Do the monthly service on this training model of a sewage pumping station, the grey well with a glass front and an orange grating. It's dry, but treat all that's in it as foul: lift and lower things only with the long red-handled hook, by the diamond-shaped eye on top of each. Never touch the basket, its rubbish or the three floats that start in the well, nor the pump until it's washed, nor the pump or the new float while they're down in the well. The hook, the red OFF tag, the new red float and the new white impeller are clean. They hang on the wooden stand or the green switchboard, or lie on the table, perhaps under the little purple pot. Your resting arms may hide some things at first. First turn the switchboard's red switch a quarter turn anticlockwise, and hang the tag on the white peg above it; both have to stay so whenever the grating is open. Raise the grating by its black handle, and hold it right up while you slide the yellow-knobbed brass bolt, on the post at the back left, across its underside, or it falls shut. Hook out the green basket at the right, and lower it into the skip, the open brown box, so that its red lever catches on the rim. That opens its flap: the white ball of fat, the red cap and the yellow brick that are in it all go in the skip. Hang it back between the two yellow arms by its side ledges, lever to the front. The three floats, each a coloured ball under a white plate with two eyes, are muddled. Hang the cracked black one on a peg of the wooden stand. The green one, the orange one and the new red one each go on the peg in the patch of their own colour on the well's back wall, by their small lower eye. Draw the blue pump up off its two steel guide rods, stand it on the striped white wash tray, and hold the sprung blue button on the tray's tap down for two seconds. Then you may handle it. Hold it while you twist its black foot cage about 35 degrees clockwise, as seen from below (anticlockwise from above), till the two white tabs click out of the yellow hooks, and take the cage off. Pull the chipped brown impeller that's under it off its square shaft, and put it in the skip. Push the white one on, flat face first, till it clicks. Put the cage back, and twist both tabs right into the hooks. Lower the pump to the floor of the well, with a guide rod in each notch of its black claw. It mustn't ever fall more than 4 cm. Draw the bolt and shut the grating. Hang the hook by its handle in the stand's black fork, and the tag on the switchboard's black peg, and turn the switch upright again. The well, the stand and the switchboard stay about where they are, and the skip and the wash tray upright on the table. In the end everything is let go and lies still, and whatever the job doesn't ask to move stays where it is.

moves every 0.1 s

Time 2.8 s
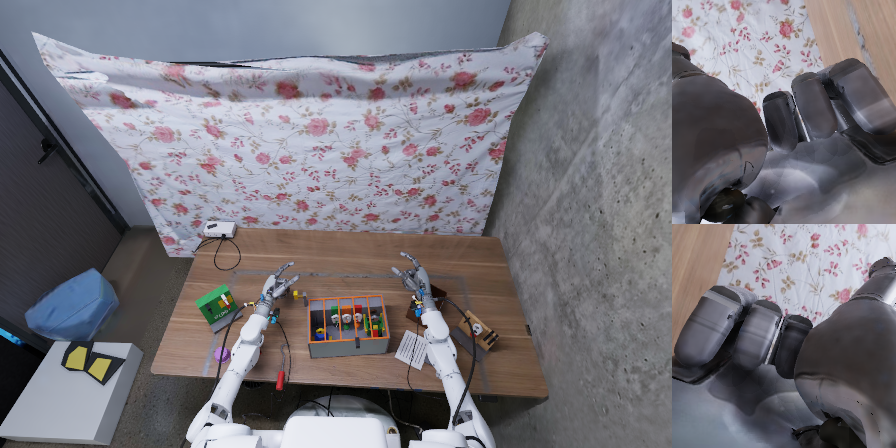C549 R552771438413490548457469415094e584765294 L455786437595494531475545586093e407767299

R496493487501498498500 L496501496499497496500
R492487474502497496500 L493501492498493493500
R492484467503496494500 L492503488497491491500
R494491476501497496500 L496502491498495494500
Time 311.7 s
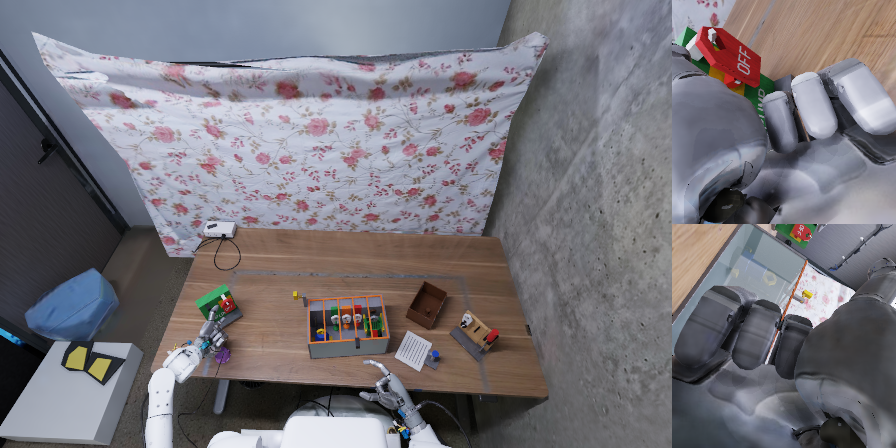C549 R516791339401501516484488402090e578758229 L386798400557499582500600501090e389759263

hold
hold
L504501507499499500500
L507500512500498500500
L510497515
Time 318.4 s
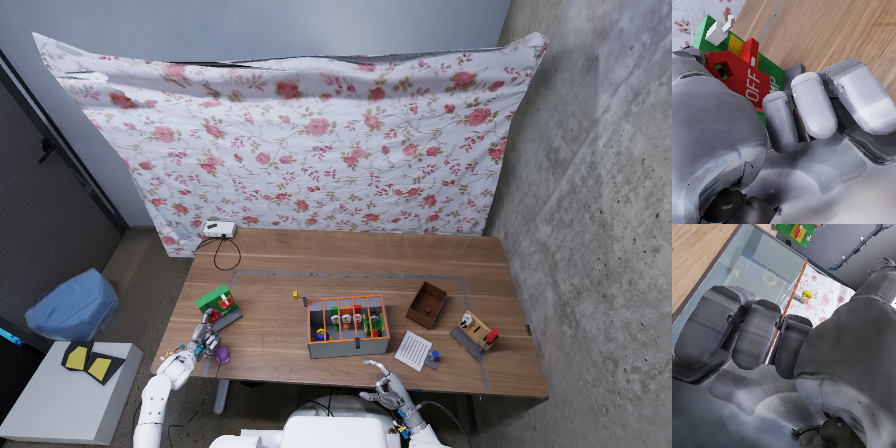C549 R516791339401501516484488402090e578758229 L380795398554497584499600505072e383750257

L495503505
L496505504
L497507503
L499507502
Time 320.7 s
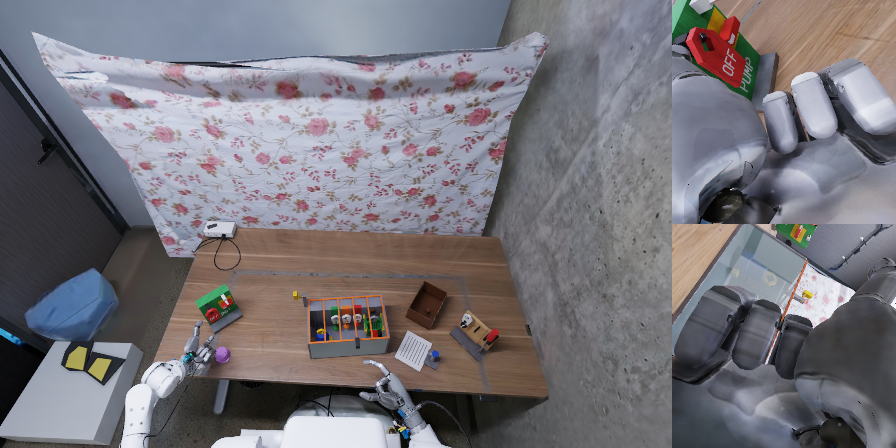C549 R516791339401501516484488402090e578758229 L378796384545502589518598488090e382746250

L517497501499486488500e502496488
L521499507503484490500e505498487
L521502507504484494500
L522503509507484495500
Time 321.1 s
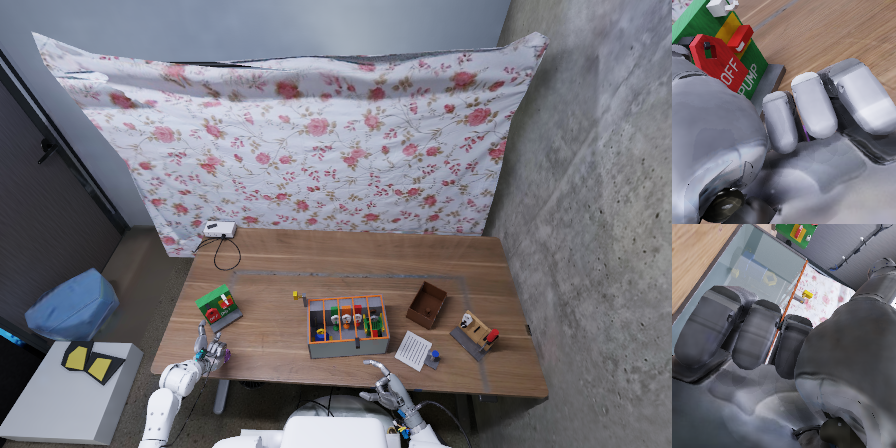C549 R516791339401501516484488402090e578758229 L382795386525496597530595497090e385747246

L521500512509484496500e517518498
L520499514509484497500e514516503
L519500512508484499500
L518501512509483499500
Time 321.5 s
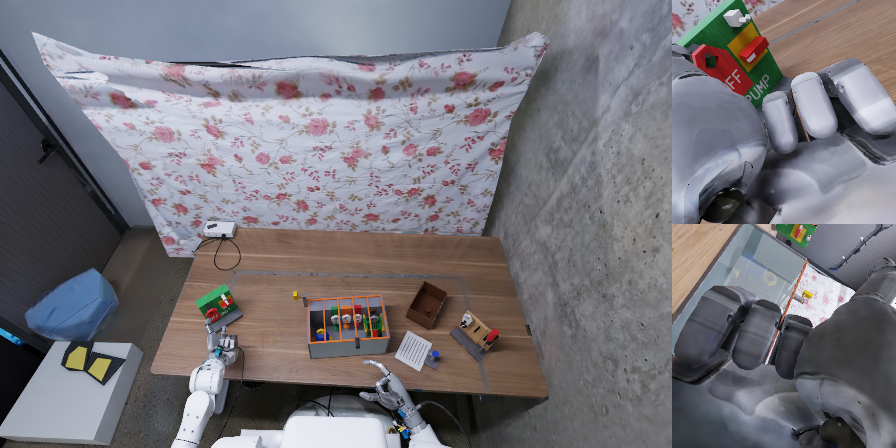C549 R516791339401501516484488402090e578758229 L386794391497482598529594518090e393757247

L519500512509483499500
L518501512508483500500e525527524
L517500512508483500500e526526529
L515502511508484501500
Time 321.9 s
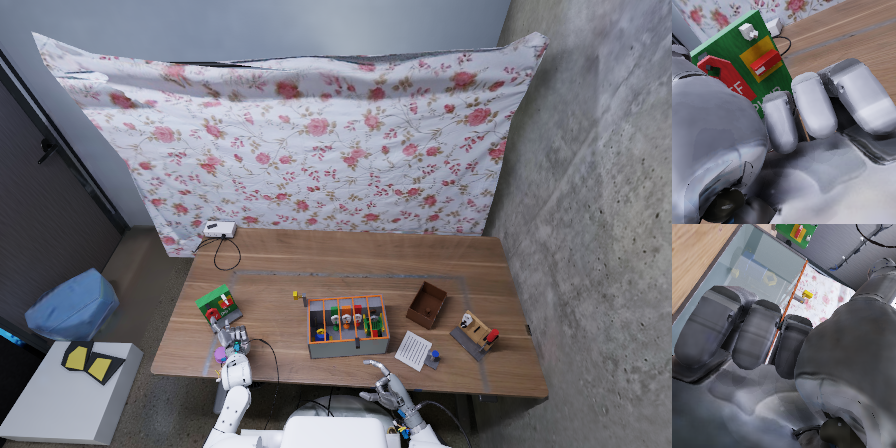C549 R516791339401501516484488402090e578758229 L389793395473469591519591536090e405768256

L514504510507484501500
L510504507504490500500
L509503507503490501500
L504500505505484503500
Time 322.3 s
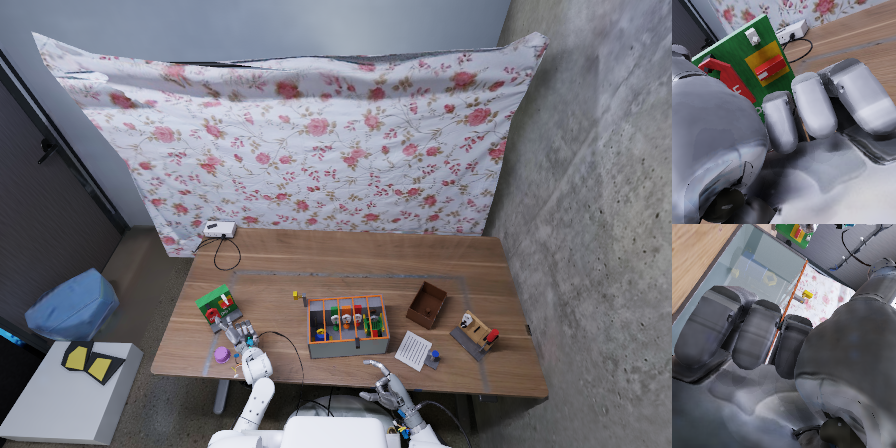C549 R516791339401501516484488402090e578758229 L391793397458461582508588546090e418775266

L508502508506482502500
L509502509505482502500
L506501507505482503500
L506500507505481503500e557497545
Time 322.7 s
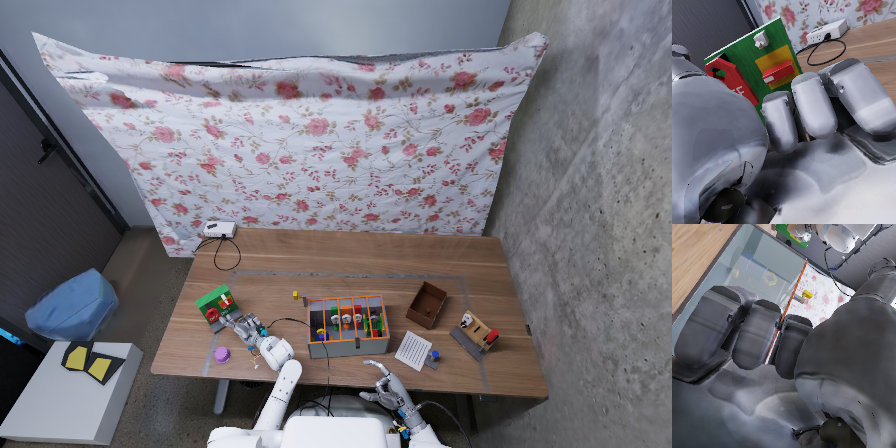C549 R516791339401501516484488402090e578758229 L393793398441452565491584553090e435778280

L504501505502489502500e540497527
L502504503500496499500
L497502498
hold
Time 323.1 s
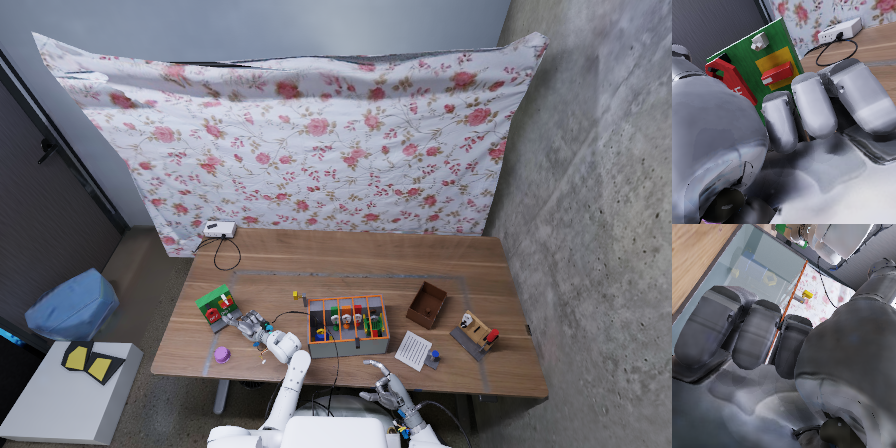C549 R516791339401501516484488402090e578758229 L394793399437452561487584553090e444778286

hold
hold
L492500508
L484501516
L483497516
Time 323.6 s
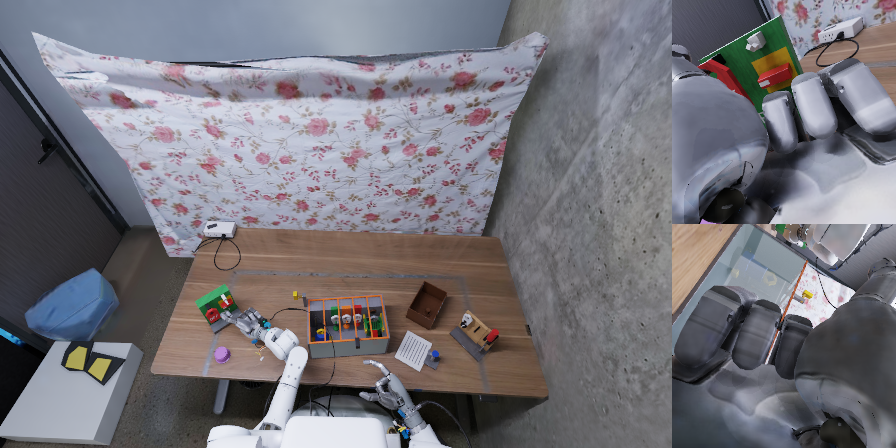C549 R516791339401501516484488402091e578758229 L391794403437452560487584553090e443777289

L486494512e502499507
L492492505e505500500
L495491499
L496487498
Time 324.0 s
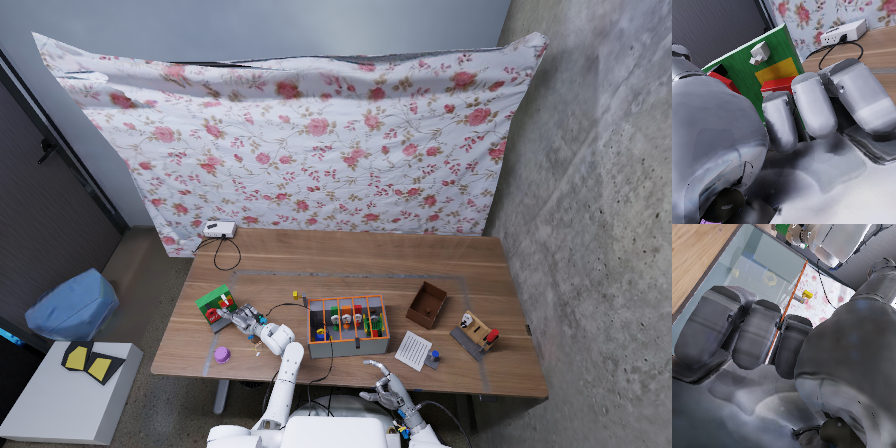C549 R516791339401501516484488402091e578758229 L388791405436452561488584553090e444777290

L497486499
L500486501
L503486502e507499499
L506488505e510499502
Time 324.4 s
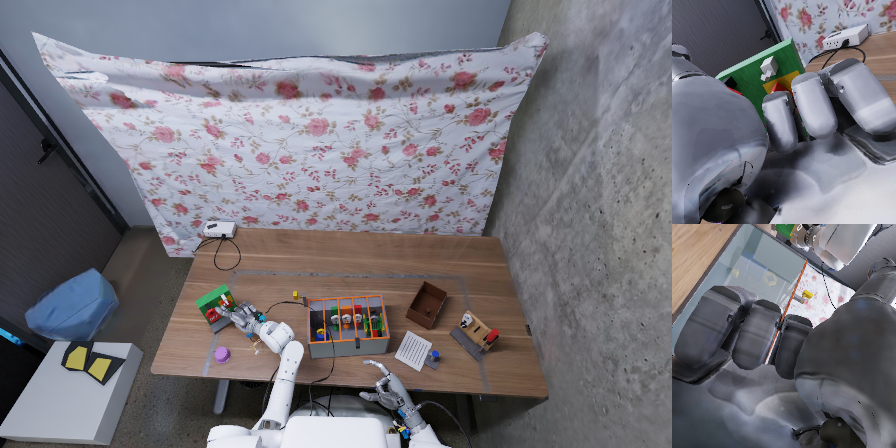C549 R516791339401501516484488402091e578758229 L388786405437452561487584553090e444777290

L508491507
L505495505
L503497503
L500498501
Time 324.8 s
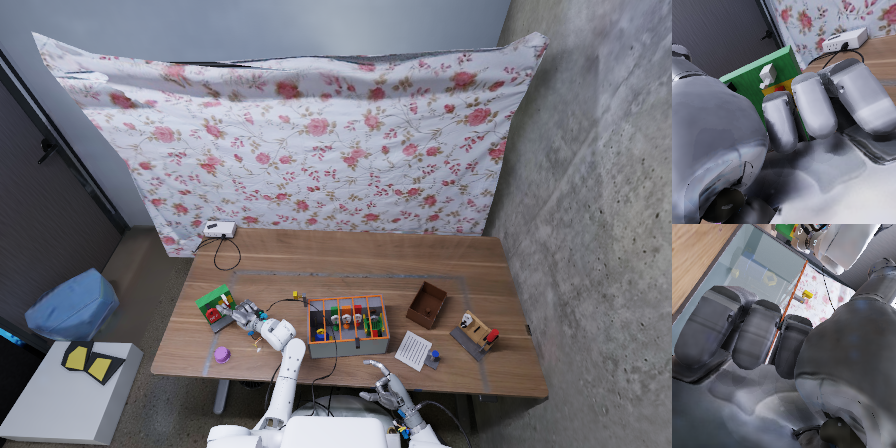C549 R516791339401501516484488402091e578758229 L389785406436452560487584553090e446776291

L498498499
L496498497
L494499495
L496501496
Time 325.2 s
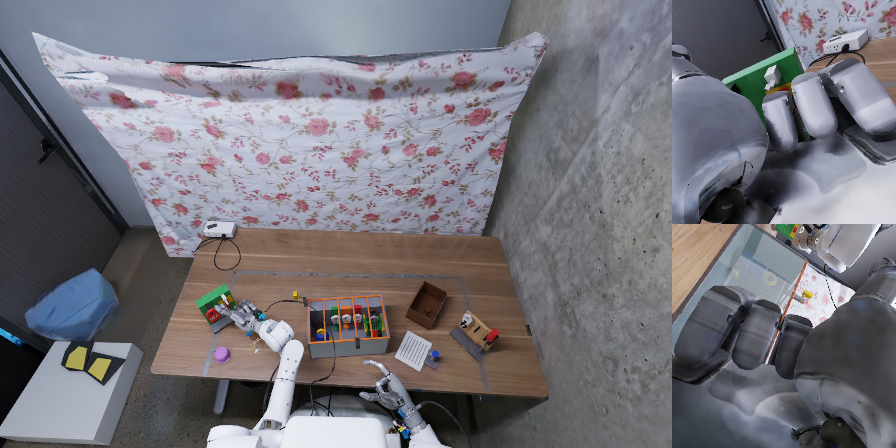C549 R516791339401501516484488402091e578758229 L388784405437451560487583553090e445777290

L498501498
hold
hold
L506500490
L513500480
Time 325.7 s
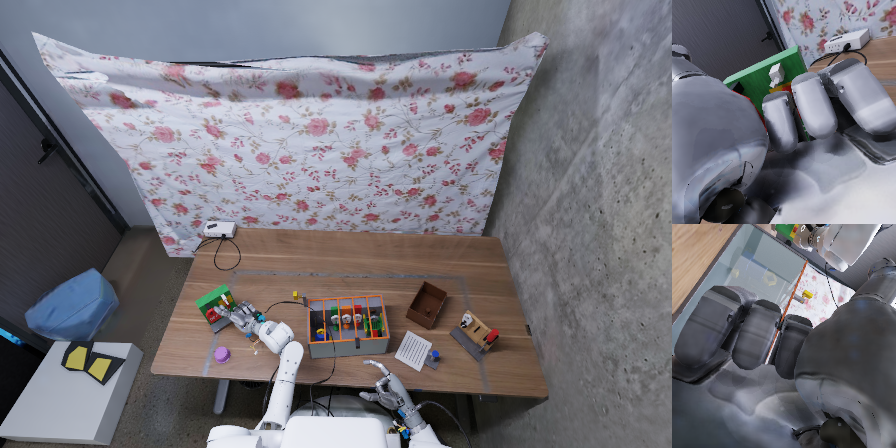C549 R516791339401501516484488402091e578758229 L388784404437451560487583554090e445777289

L520500473
L521500474
L518499479e516499476
L515499483e516498480
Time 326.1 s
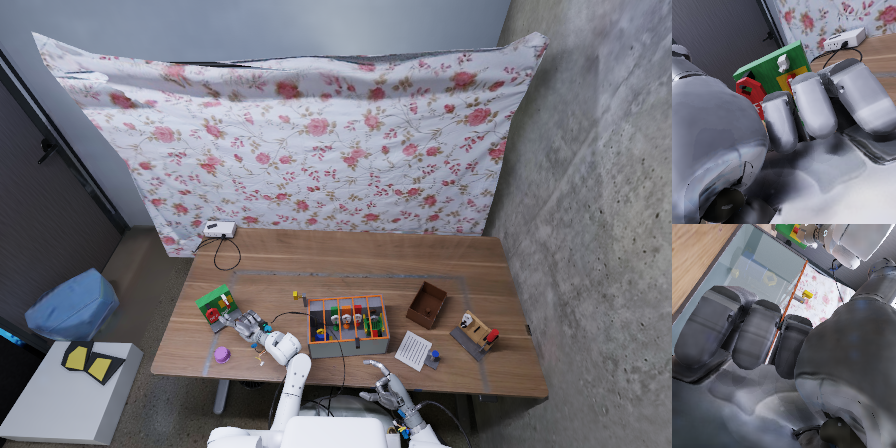C549 R516791339401501516484488402091e578758229 L395783394437451560487583553090e449778279

Re500499498 L509500490e503500489
L507500492
Re500499498 L505498496e496501495
L506498494
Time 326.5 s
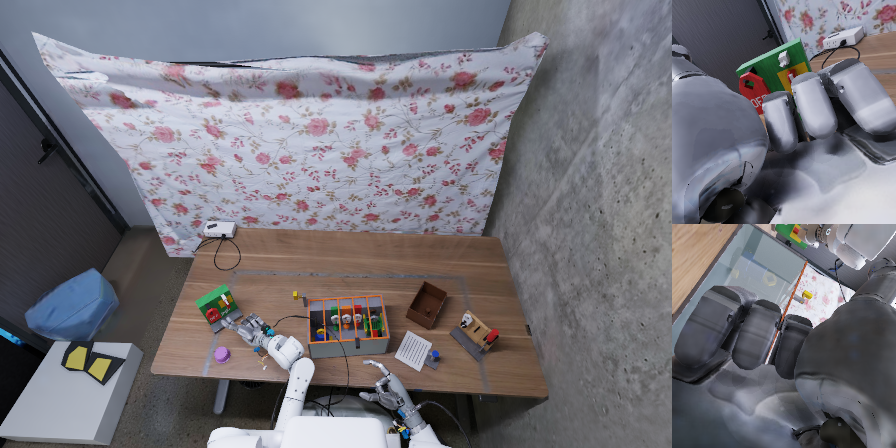C549 R516791339401501516484488402091e578758229 L397783391436452560487584553090e450778277

Re500499499 L503498496e498500494
L505499495
L505499495
L506499494
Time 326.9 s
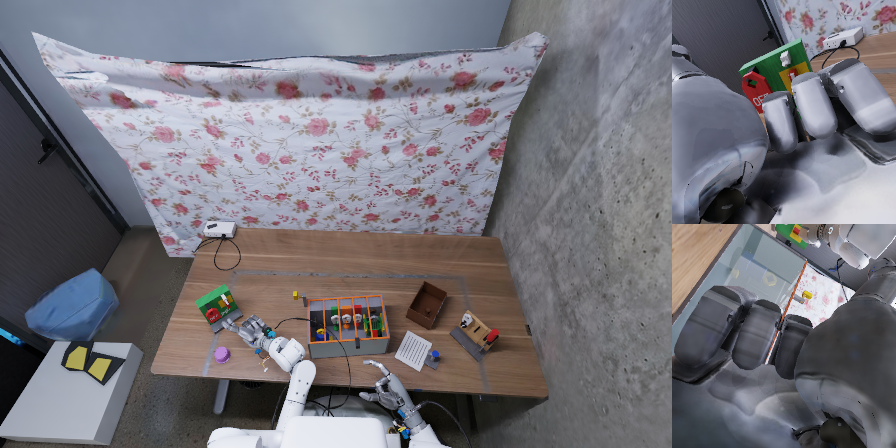C549 R516791339401501516484488402091e578758229 L399783389437451560487584553090e450778275

Re500499499 L504499496e496501496
L504499496
L505498495
L506498495
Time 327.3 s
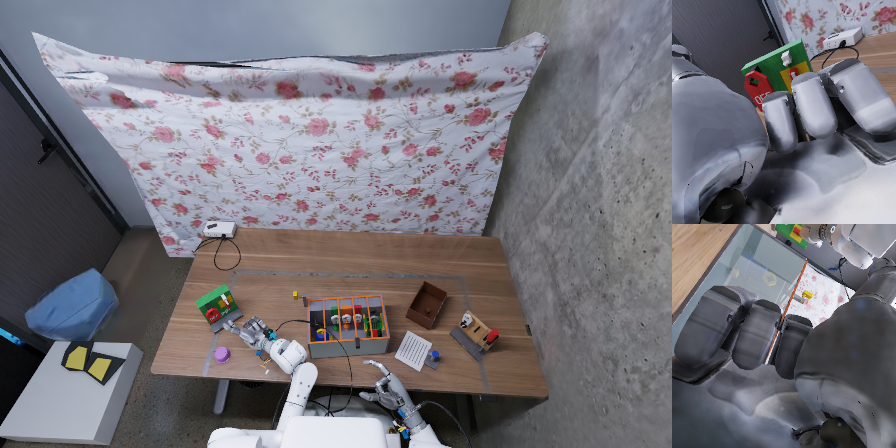C549 R516791339401501516484488402091e578758229 L400782387437451560487584553090e449778274

L504500496
L502500498
hold
hold
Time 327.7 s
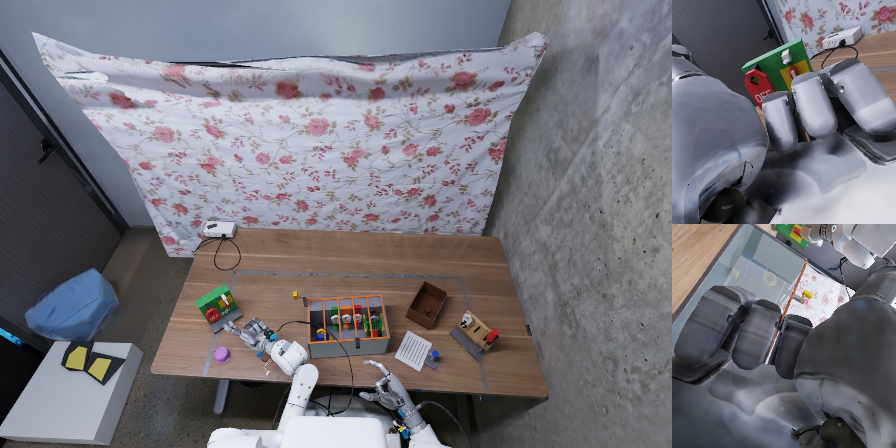C549 R516791339401501516484488402091e578758229 L400782386437452560487584553090e450778273

hold
hold
hold
hold
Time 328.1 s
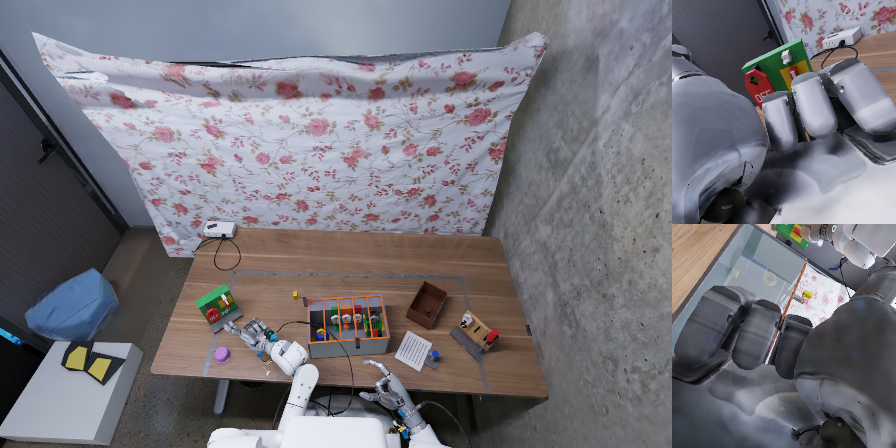C549 R516791339401501516484488402091e578758229 L401782386437452560487584553090e450778273

hold
hold
hold
hold
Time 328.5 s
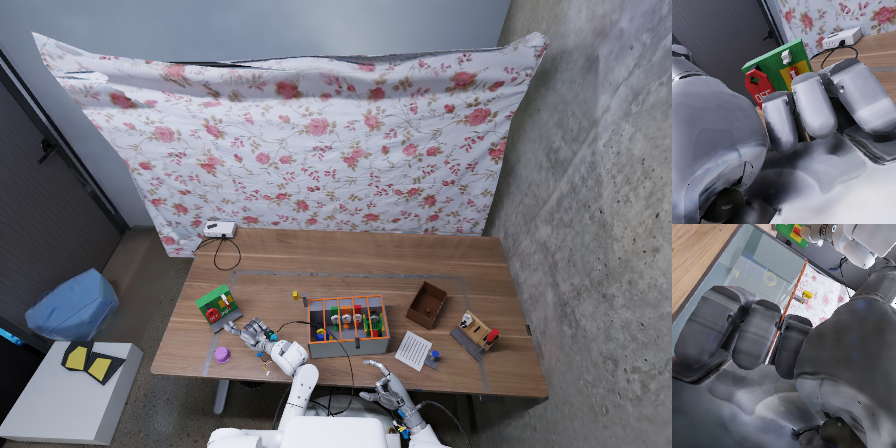C549 R516791339401501516484488402091e578758229 L401782386437452560487584553090e450778273

hold
hold
hold
hold
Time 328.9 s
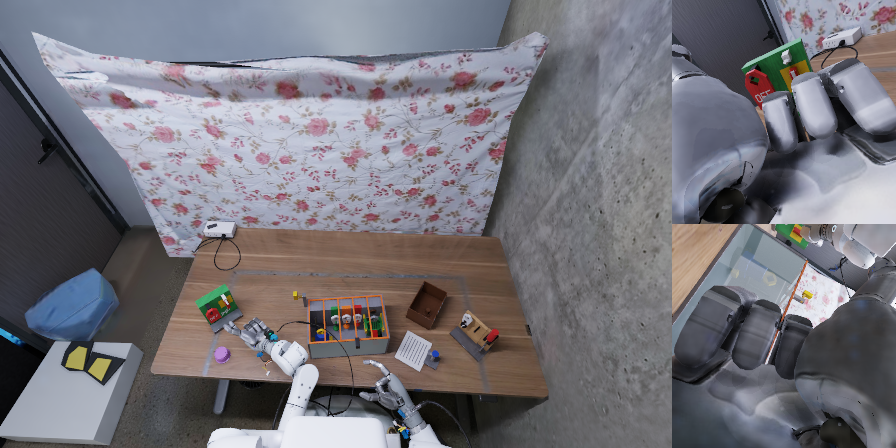C549 R516791339401501516484488402091e578758229 L401782386437452560487584553090e450778273

done
